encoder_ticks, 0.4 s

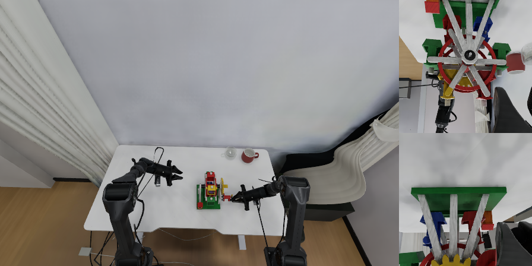R joints -6 135 -53 74 53 16, 299 -164 83, -2 77 -63, -100 -2 0, 12. L joints 4 114 -67 -62 61 -56, 377 155 233, 10 -77 -64, 99 13 0, 23. Camera -63 62 1103, 66 -1 -75, 1 -100 2
1979,3580,1445,2894,2653,2231,12,2098,3346,1284,1346,2738,1415,23

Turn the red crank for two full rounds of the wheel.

1975,3526,1519,2905,2638,2199,0,2098,3346,1284,1346,2738,1415,24
